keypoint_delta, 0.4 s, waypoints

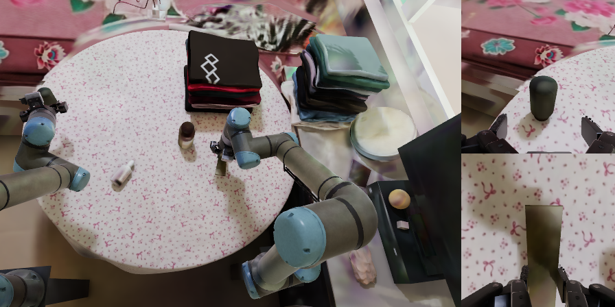R 201 1069 487, 1 100 0, -99 1 12, 35. L -498 1026 608, -33 64 69, 90 0 43, 87. Camera 1128, 19 89 42, 98 -21 0

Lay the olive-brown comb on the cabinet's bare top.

R711510550463500503533500497 L499499500505500501497501497
